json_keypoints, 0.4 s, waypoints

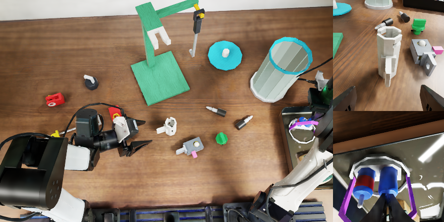R 277 -460 72, -27 6 -96, -21 -98 0, 4. L 251 71 71, 26 -91 -33, -95 -30 5, 64. Camera -1 5 890, 36 0 -93, -4 -100 -1
{"right": {"points": [309.7, -466.8, 187.4, 279.6, -448.4, 72.1, 274.5, -472.0, 72.2]}, "left": {"points": [219.1, 179.7, 110.3, 210.7, 58.5, 72.7, 291.0, 83.5, 68.4]}}

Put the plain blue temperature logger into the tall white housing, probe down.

{"right": {"points": [313.7, -469.5, 201.4, 285.9, -454.4, 85.2, 281.6, -474.0, 85.5]}, "left": {"points": [214.8, 195.7, 127.8, 209.5, 69.0, 115.3, 282.9, 98.0, 82.4]}}
